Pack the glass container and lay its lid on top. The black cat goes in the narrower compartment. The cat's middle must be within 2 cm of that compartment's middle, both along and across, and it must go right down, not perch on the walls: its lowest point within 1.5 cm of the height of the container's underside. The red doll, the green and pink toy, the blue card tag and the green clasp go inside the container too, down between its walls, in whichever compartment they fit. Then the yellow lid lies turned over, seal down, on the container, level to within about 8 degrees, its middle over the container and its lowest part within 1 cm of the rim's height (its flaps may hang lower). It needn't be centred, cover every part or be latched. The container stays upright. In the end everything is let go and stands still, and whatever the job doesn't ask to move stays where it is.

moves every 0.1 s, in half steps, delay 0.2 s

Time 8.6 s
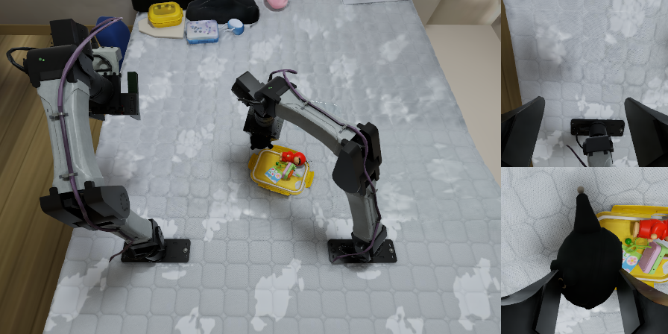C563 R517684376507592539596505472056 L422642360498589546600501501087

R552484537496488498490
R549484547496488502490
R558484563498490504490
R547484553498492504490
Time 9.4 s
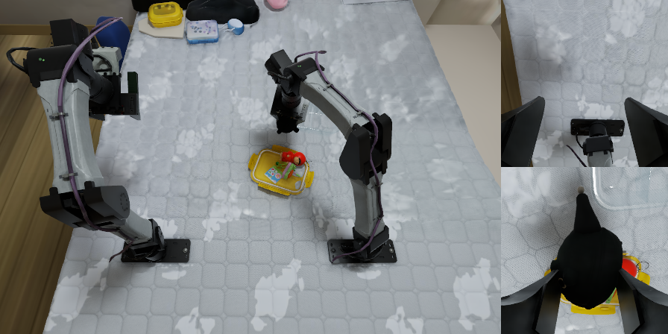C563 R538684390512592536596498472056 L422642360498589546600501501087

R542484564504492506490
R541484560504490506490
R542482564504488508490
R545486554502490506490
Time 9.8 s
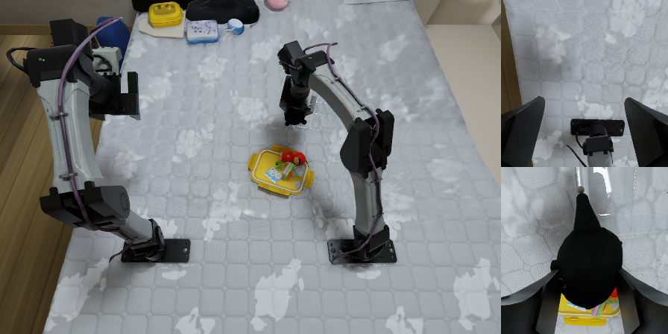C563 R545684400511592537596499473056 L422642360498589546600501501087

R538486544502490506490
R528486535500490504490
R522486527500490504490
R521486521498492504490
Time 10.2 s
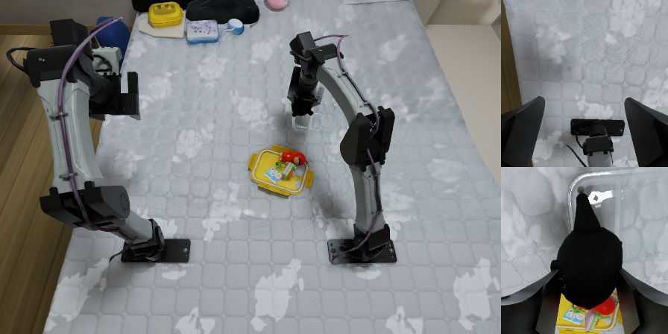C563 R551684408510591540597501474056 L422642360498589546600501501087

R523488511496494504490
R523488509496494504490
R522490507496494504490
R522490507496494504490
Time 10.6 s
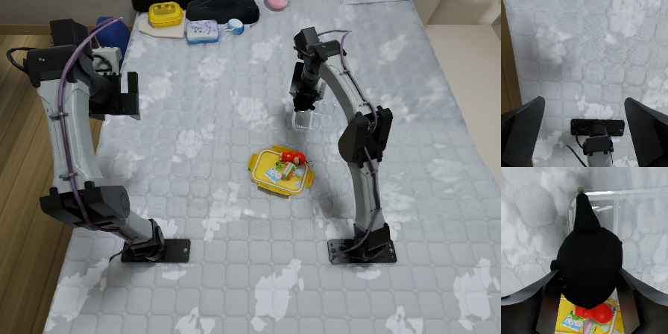C563 R553684413509591541597502476056 L422642360498589546600501501087

R521490509496494504490
R516490505496494504490
R514490499496494502490
R510490493496494502490
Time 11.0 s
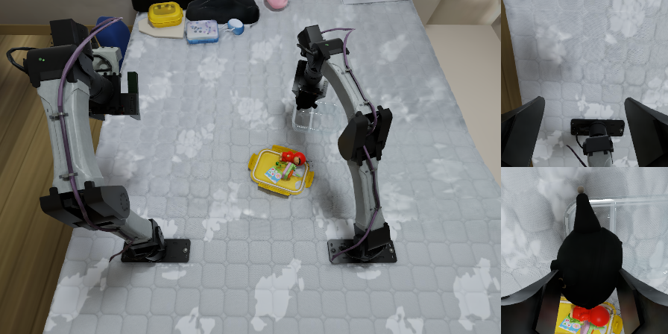C563 R555684415508591542597502476056 L422642360498589546600501501087

R510488493496496504490
R508488496496496504490
R508488496496496504490
R508492496
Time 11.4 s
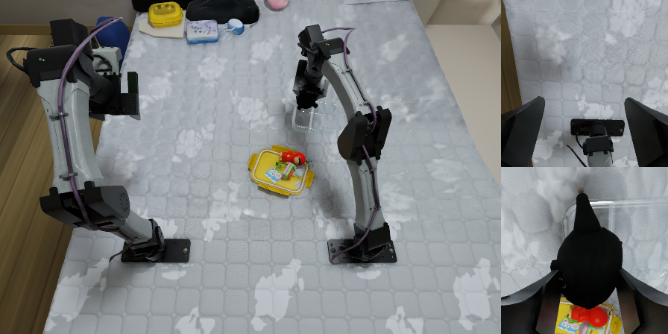C563 R556684415508591541597502477056 L422642360498589546600501501087

R508498494
R504500494
hold
hold
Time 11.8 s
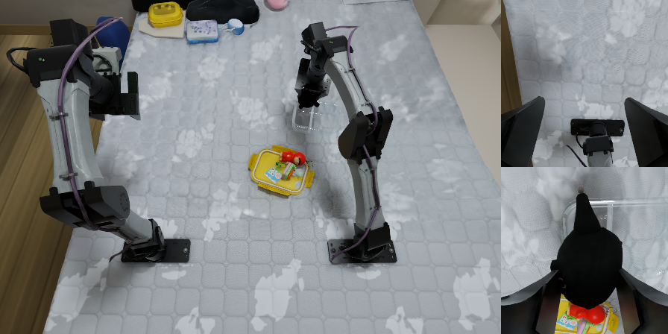C563 R557683415506591540597503478056 L422642360498589546600501501087

hold
hold
R494520494498498498490
R489544489494496496490
R487560491496496498490
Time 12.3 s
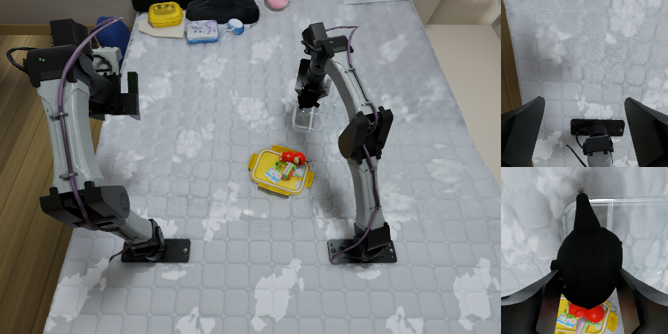C563 R557684415506592539598503478056 L422642360498589546600501501087

R482548505506496502490
R481526521518498503490
R478508529522498505490
R485508523518498503490
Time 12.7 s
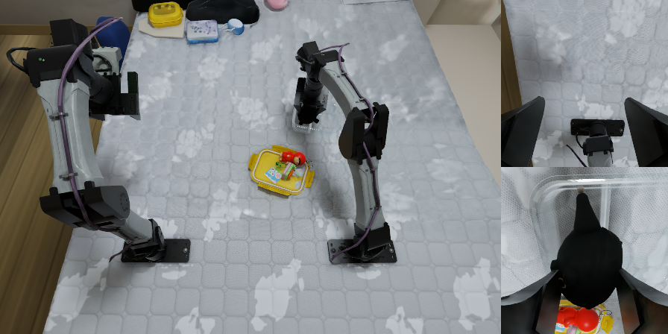C563 R558699409509596527598497479056 L422642360498589546600501501087

R491508519514500501490
R493494514512500501490
R493480512512500501490
R493480512512500501490
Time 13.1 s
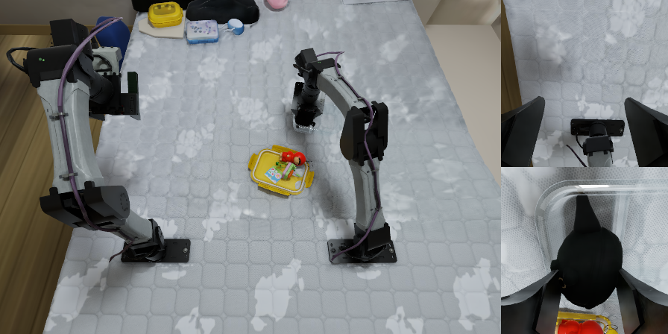C563 R557704410508595529598498480056 L422642360498589546600501501087

R491480513512500501490
R491480513512500499518
R493480512512500499518
R493480512512500499514
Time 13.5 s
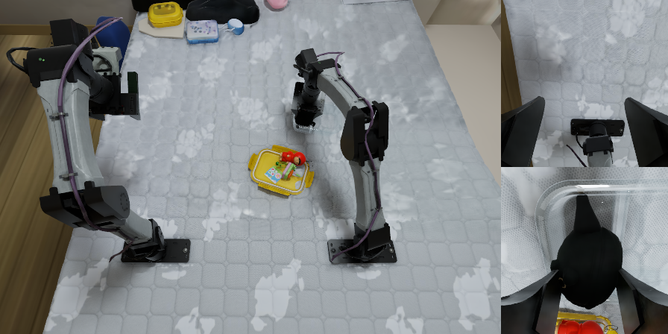C563 R557704410508595530598498480057 L422642360498589546600501501087

R493478514512500501500
R491474517512500501500
R493474514512500501500
R493478512510500501500
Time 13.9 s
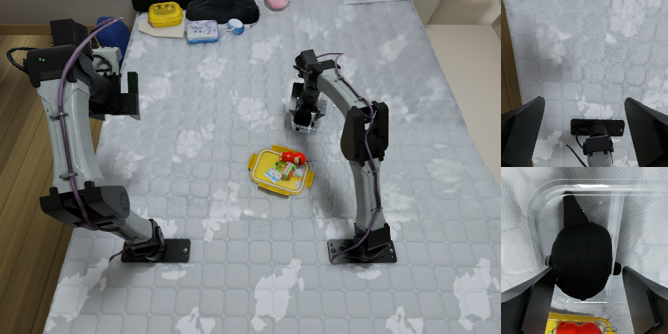C563 R557705410508595530598498480072 L422642360498589546600501501087

R494462508506500502500
R496448502
R493436474500504502500
R491434440496508502500
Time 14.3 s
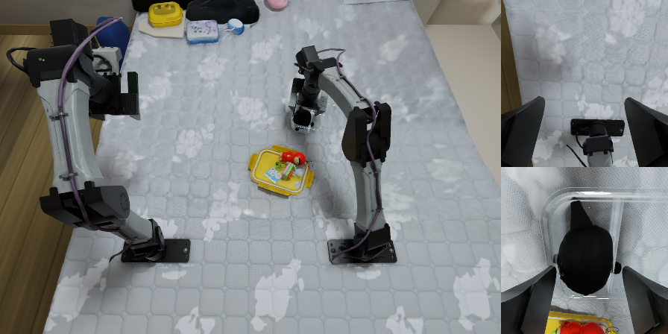C563 R556700412507593536598500480073 L422642360498589546600501501087

R489464404490514503500
R488490389488516503500
R490514392490520503500
R489524408494522504493
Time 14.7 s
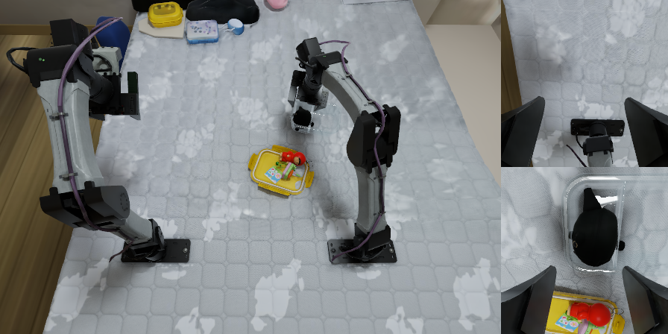C563 R553689406505592540598504478073 L422642360498589546600501501087

R486520421500524506493
R482514427502524508495
R482508427504524508493
R480508427505524510493
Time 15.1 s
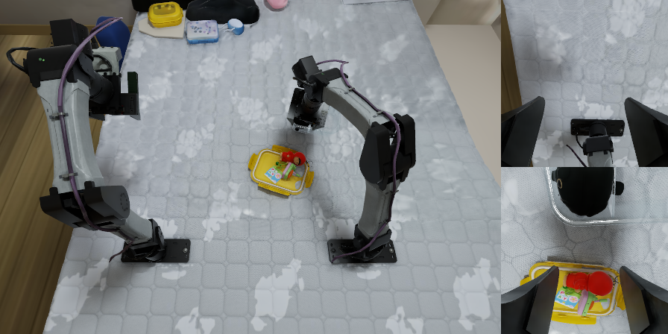C563 R550691388506593535596505472066 L422642360498589546600501501087

R482512425504524508500
R484514425502524508492
R484514429502524506493
R488514437500522506500
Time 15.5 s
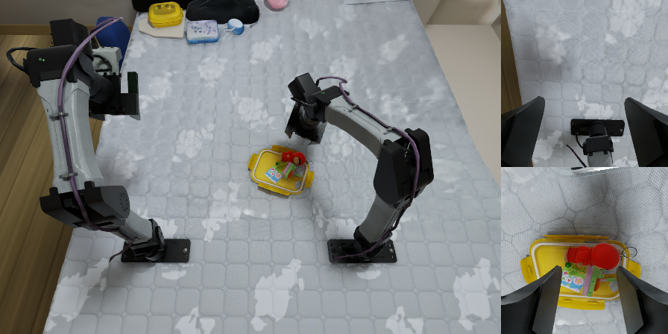C563 R546691374504593538593511465058 L422642360498589546600501501087

R493514450500520504500
R498514460498520502494
R500516466498518500494
R500516470498514500500
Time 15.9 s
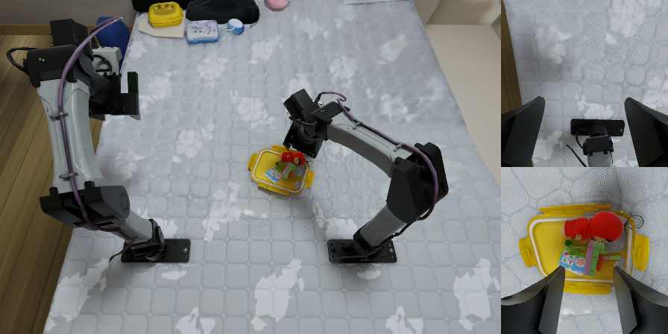C563 R543691363502592539590516459052 L422642360498589546600501501087

R502516472498512498500
R505512478498512498500
R505512482498510496500
R507514482496510496500
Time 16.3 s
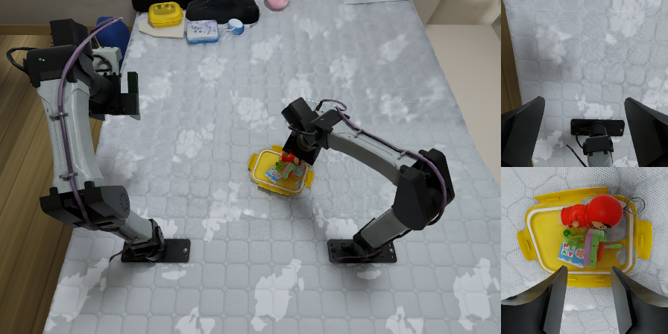C563 R542691359502592540588518455047 L422642360498589546600501501087

R507516480496510496500
R507516480496508496500
R509514485496508494500
R510512491496506494500
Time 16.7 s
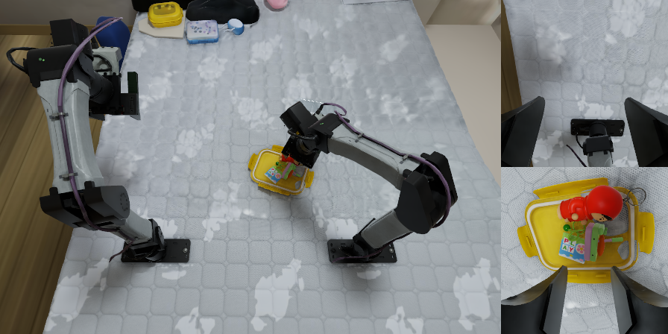C563 R541691356502591541586519453047 L422642360498589546600501501087

R512512495496506494500
R512514495496504494500
R512514495496504494500
R512514495494504494500
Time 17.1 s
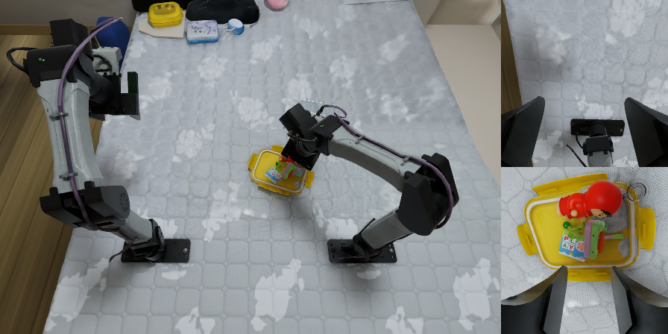C563 R541691355501591541586520452047 L422642360498589546600501501087

R510512495496504494500
R510512495496504494500
R510512495496502494500
R508510494494500494500
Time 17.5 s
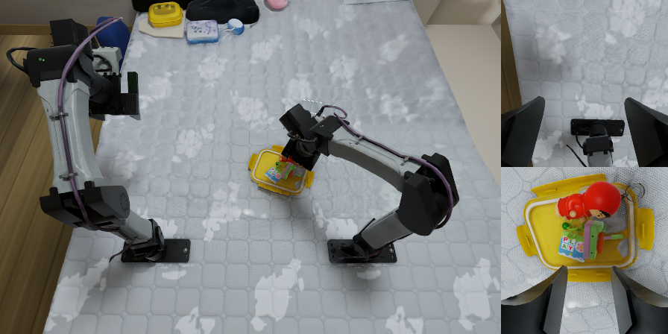C563 R541691355502591541585520452047 L422642360498589546600501501087

R508510494494500494500
R506510496494500496500
R504508496
R502504496
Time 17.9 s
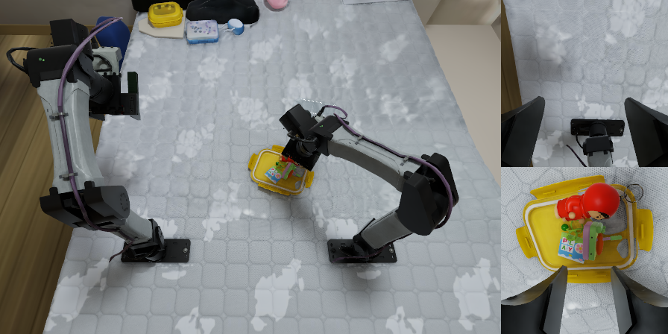C563 R541692355503591541585519451047 L422642360498589546600501501087

hold
hold
hold
hold
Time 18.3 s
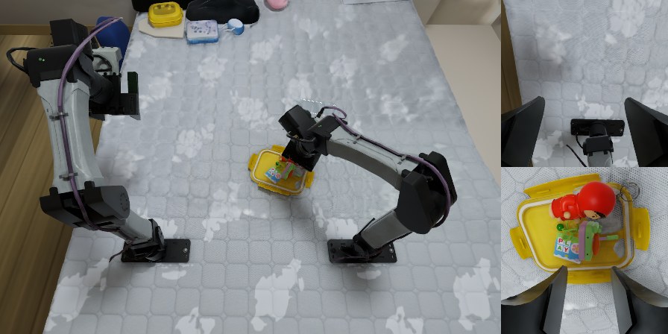C563 R542693355505592539585517451047 L422642360498589546600501501087

R496498502
R496498502
R496496502
R496496502
R496496502
R488520507502498504500
R481542511504496504500
R479566511504496504500
R479582511504496504500
R477574513506496506500
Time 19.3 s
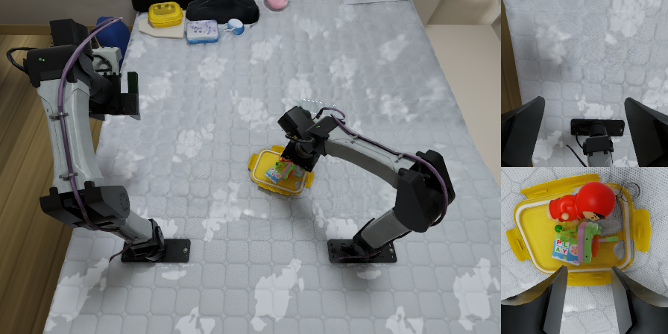C563 R542696355505592538585516450047 L422642360498589546600501501087

R473562518508496508500
R475544515508496508500
R479534511506498506500
R484522505504498506500
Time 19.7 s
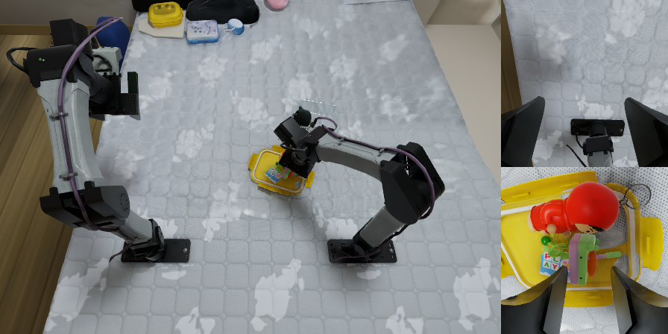C563 R541707355506593537586514451047 L422642360498589546600501501087

R490516501
R494514498
R496512498
R494510498502498502494
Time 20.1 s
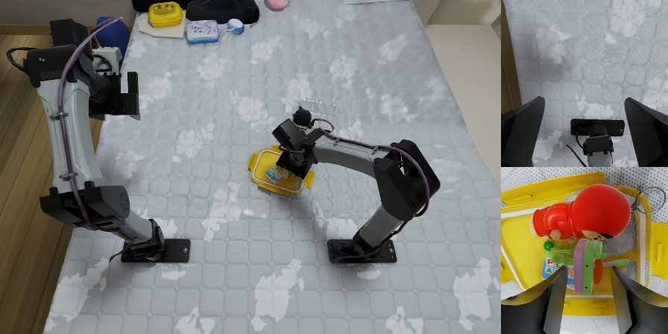C563 R539710356505592538586515451047 L422642360498589546600501501087

R494510498502498502494
R494510498502498502488
R494508498502498502488
R496508498502498502488
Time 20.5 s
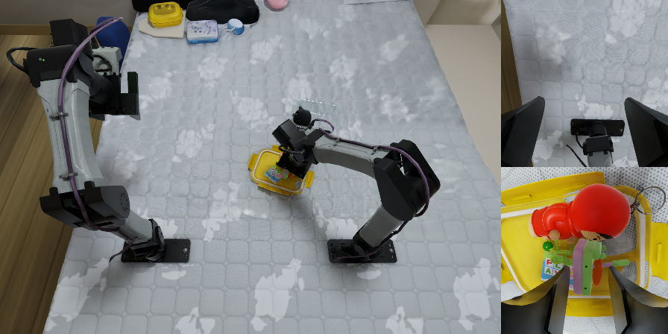C563 R539710356505592538586515451040 L422642360498589546600501501087

R496506500502498502488
R498504500502500502488
R498500502500500502488
R498500500500500502494
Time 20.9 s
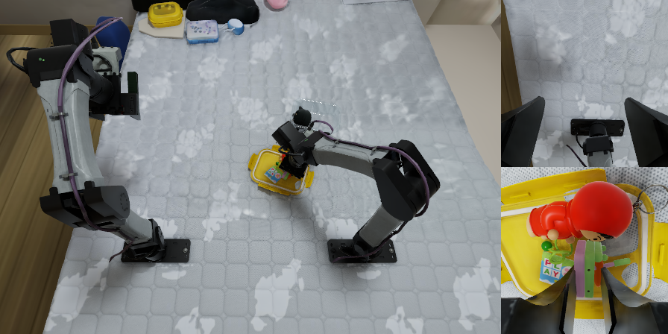C563 R539711356504592539586516452025 L422642360498589546600501501087

R498500500500500500494
R500478500500500500494
R502456498500500500504
R506414498
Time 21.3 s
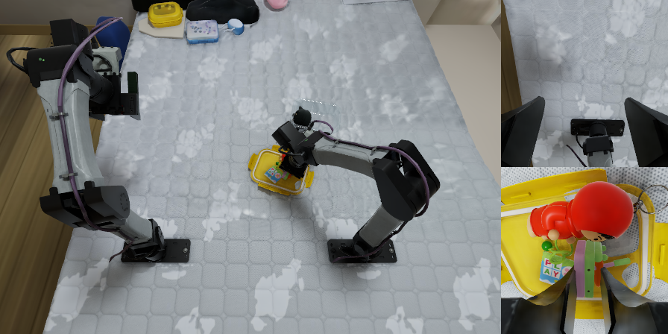C563 R539711356504592539586516452024 L422642360498589546600501501087

R508370498
R521348515502496502500
R541350526500492500500
R562404537494488496500
R575448546492486492500
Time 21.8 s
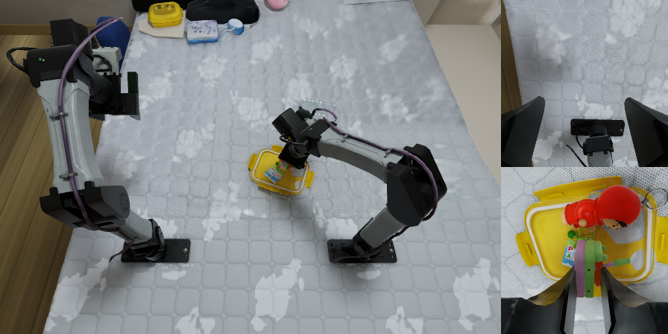C563 R537696360501591542586521453024 L422642360498589546600501501087

R571476548490482493500
R546484532492482494500
R538486540494482496500
R539484550496480498500
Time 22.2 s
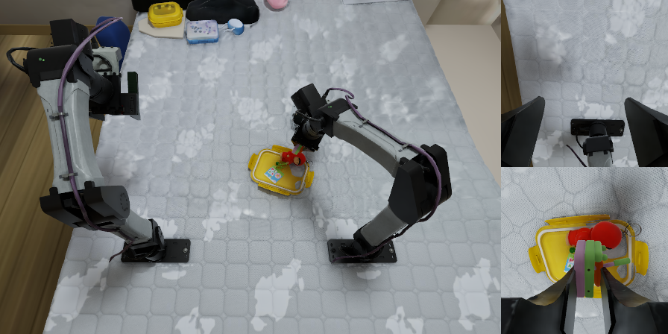C563 R547688369501591541587519455024 L422642360498589546600501501087

R546480572498480498500
R535480554498484498500
R533480554500482500500
R535480558500482500500
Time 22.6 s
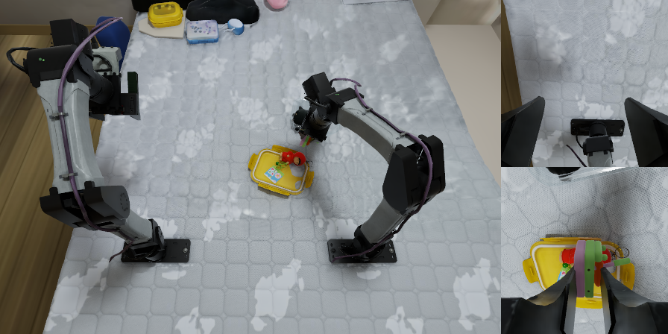C563 R553689377500592539590517461024 L422642360498589546600501501087

R546480576500482502500
R539482556500486500500
R537482552500484500500
R535480550500482500500
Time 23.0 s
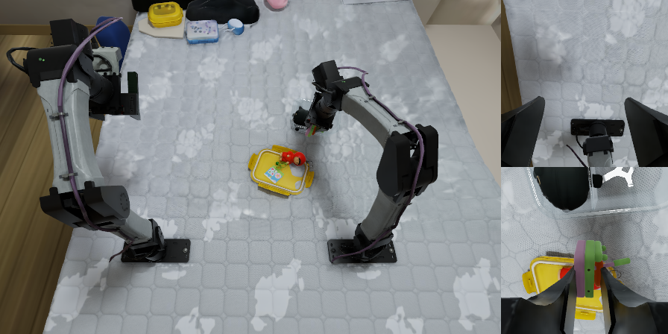C563 R559689387498592539593517466024 L422642360498589546600501501087

R539480560500484502500
R543484548498486500500
R536488534494488500500
R527486525494488500500
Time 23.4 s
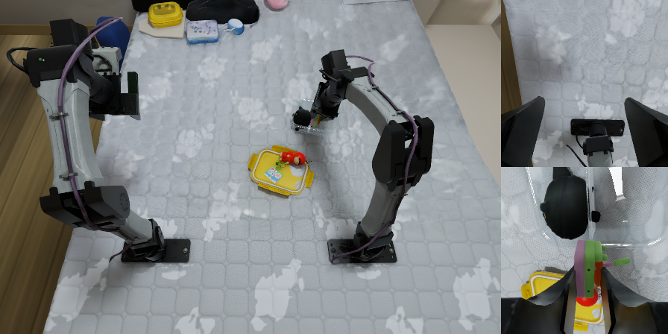C563 R563689397495591541594517472024 L422642360498589546600501501087

R523486519494490500500
R525486513494492500500
R523488509494492500500
R523488509496494500500
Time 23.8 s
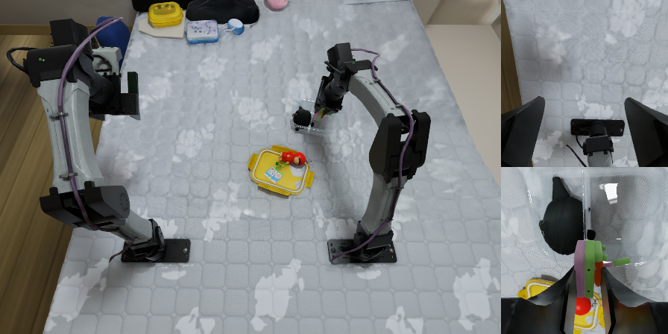C563 R566689403494591540596517476024 L422642360498589546600501501087

R521488509496494500500
R521488509496496500500
R521486509496496502500
R518488503
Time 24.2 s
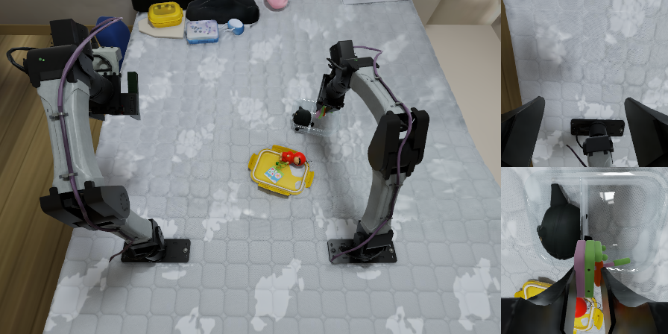C563 R568689405493592540596517479024 L422642360498589546600501501087

R516488499
R514488495
R512486495
R512486495
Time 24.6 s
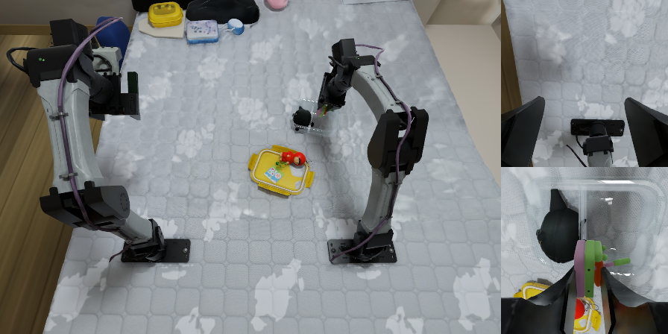C563 R569689406492592540596517480024 L422642360498589546600501501087

R512486497
R512490497
R508496496
R502502494
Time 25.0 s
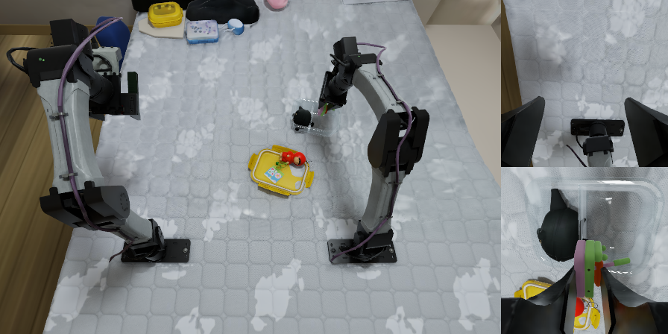C563 R570687407492592539596517480024 L422642360498589546600501501087

hold
hold
hold
hold
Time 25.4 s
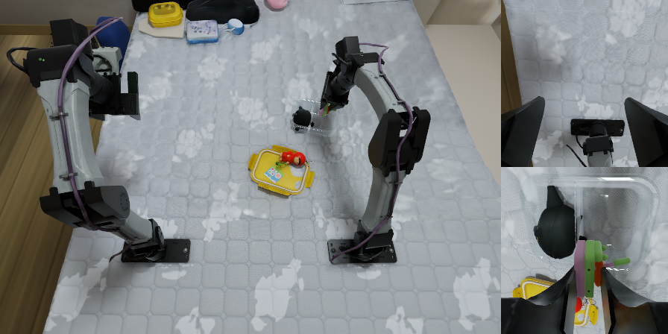C563 R571687406491592537596517480024 L422642360498589546600501501087

hold
R496518506
R492538508504502500500
R490566509
R490590509
R493586512506504500500
R491576521510504499500
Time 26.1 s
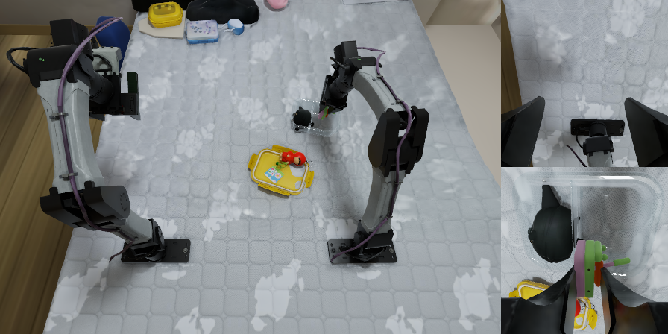C563 R571693405492593536596517480024 L422642360498589546600501501087

R491562521512504499500
R491554521512504499500
R491542515510502499500
R491536511506502500500
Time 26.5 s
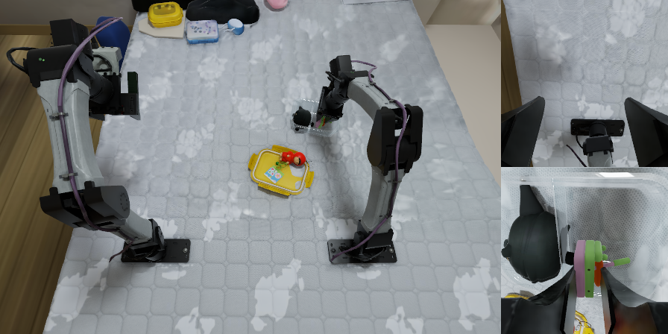C563 R571704405492593535596516479024 L422642360498589546600501501087

R492528504
R492522500
R494518498
R494516500
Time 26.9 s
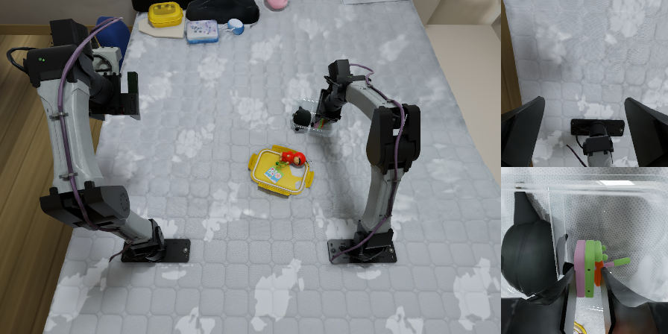C563 R571707406491593537596517480024 L422642360498589546600501501087

R494514500502502500514
R494514500502502500509
R494514500502502500506
R494512500
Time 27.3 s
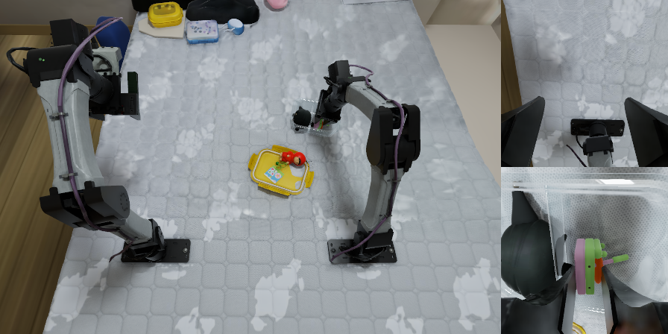C563 R571708406491593537596517480031 L422642360498589546600501501087

R494508500
R496502502
hold
R502478500
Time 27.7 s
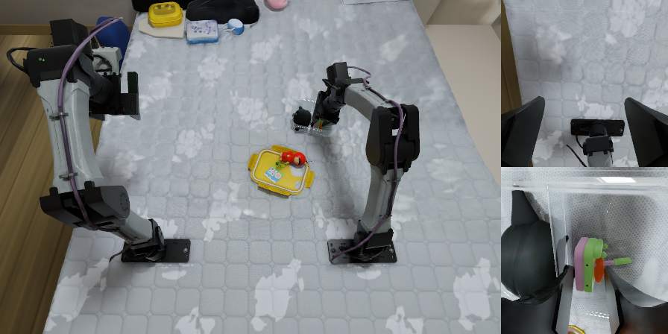C563 R570709405491592537596518480033 L422642360498589546600501501087

R504454498
R502408496
R500362494
R480376469504500494500
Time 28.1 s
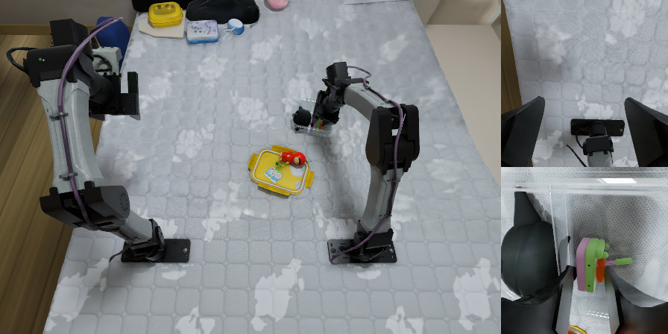C563 R569708406491592538596518479033 L422642360498589546600501501087

R464410434504500492500
R451444405501498488500
R468458424501500490500
R475464437505502490500
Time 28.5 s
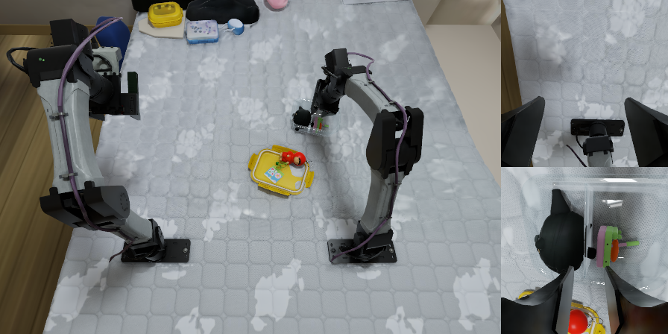C563 R564696404492591541597517481033 L422642360498589546600501501087

R477468441509504489500
R468470434513504489500
R467460454518502493500
R464456462520504495506
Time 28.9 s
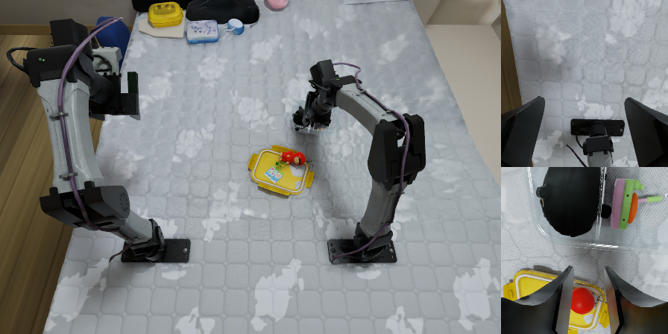C563 R557697391496593537598511483033 L422642360498589546600501501087

R466458464522506493506
R461466450522506491500
R468466460520504493500
R470464462520506495500
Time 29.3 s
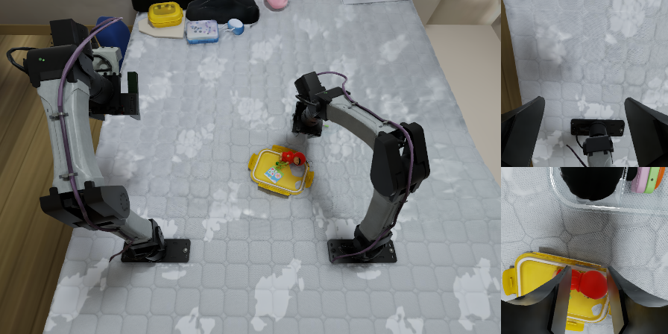C563 R549697382499591541599507485038 L422642360498589546600501501087

R470464464520506495500
R470466458520506493500
R468466460518504495500
R478466469518506495508
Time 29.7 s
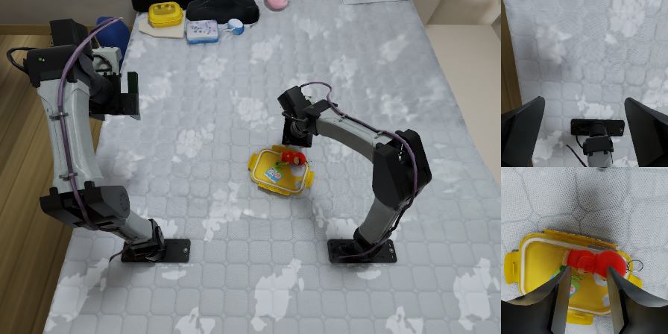C563 R541697373503589545599503488039 L422642360498589546600501501087

R491466476516508495508
R495466480514508495505
R499466482512508497500
R505468484512506497500
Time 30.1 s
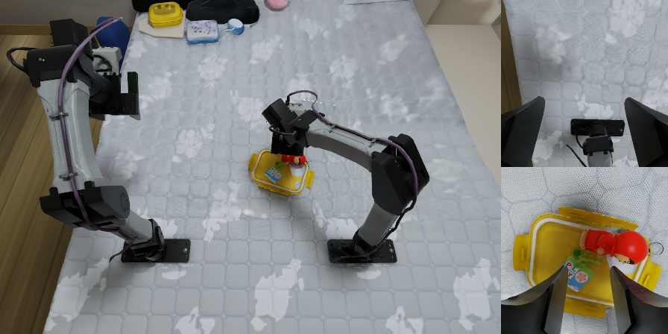C563 R534697367504587548599501489046 L422642360498589546600501501087

R509470483510506495500
R509470483508504496500
R507468486508504496500
R509470483508504496500
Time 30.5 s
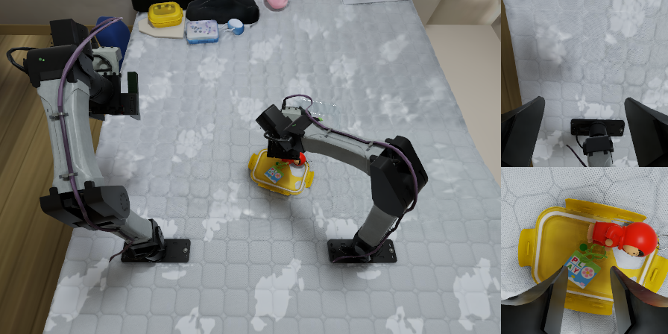C563 R531697365506586551599501488046 L422642360498589546600501501087

R511470487506504496500
R517470489506504496500
R522470493504504496500
R522472495504502494500
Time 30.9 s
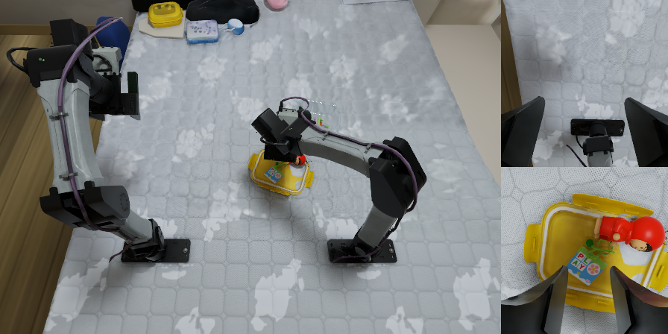C563 R529697363505585552599501488046 L422642360498589546600501501087

R522472493504502494500
R522470493504502496500
R518472495
R512478497
